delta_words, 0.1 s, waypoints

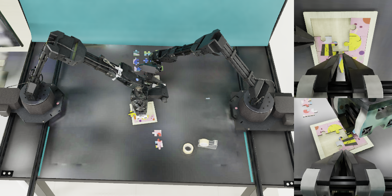R -6 1239 815, -24 41 -88, -97 -1 26, 0. L -29 1235 757, -1 100 1, 15 1 -99, 4. Camera 1254, 0 83 56, 100 0 0

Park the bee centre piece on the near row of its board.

R right 4 down 8 away 2 tipaway 1 cw 1 tipright 1 L down 2 near 1 tipaway 0 close 4
